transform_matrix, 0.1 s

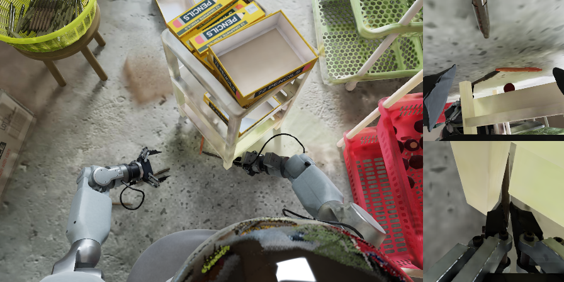R 454 -7 13, 20 73 -66, 98 -19 8, 7. L 406 242 48, 43 -62 -66, 89 43 18, 92. Camera 115 38 1232, 32 3 -95, 11 -99 0
right matrix: 0.067 0.978 0.196 0.454 0.656 -0.191 0.730 -0.007 0.751 0.079 -0.655 0.013; gripper: 0.007
left matrix: -0.169 0.887 0.429 0.406 0.660 0.425 -0.619 0.242 -0.731 0.179 -0.658 0.048; gripper: 0.092

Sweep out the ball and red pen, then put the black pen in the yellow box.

right matrix: 0.086 0.972 0.219 0.457 0.655 -0.221 0.723 -0.014 0.751 0.081 -0.656 0.013; gripper: 0.000
left matrix: -0.169 0.888 0.428 0.406 0.660 0.425 -0.620 0.242 -0.732 0.178 -0.658 0.048
